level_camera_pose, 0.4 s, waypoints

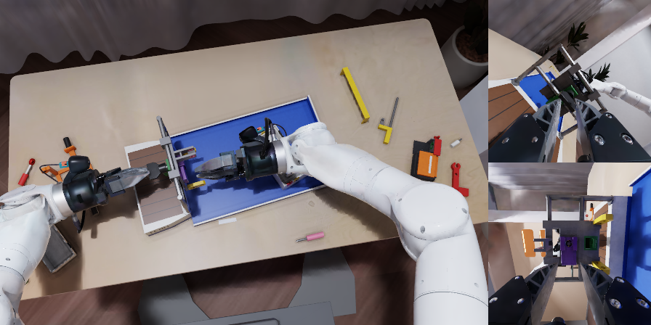R -88 857 258, -98 1 -18, 1 100 0, 38. L -220 857 258, 94 3 35, 22 -81 -55, 19. Camera 999, 0 95 32, 100 0 0
R478714315402501482501600500038 L445714314594503535522419445019

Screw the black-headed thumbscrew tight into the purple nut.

R478714315402501481501600500037 L448714315595501531519419445016
